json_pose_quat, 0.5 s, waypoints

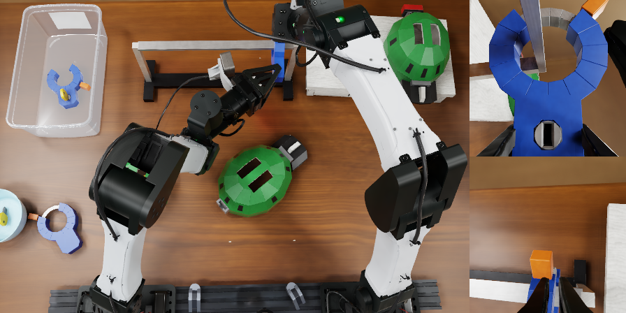R 527 -84 231, 64 14 -75, 5 -99 -15, 10. L 450 -59 158, 62 -78 7, -11 0 99, 42. Camera 30 32 894, 31 -1 -95, -2 -100 0
{"right": {"position": [0.527, -0.084, 0.231], "rotation": [0.078, -0.936, 0.003, -0.342], "gripper": 0.010}, "left": {"position": [0.450, -0.059, 0.158], "rotation": [0.680, 0.654, 0.196, 0.267], "gripper": 0.042}}

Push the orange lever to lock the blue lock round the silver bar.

{"right": {"position": [0.521, -0.079, 0.251], "rotation": [0.098, -0.930, -0.001, -0.355], "gripper": 0.009}, "left": {"position": [0.455, -0.054, 0.138], "rotation": [0.675, 0.654, 0.212, 0.269], "gripper": 0.000}}
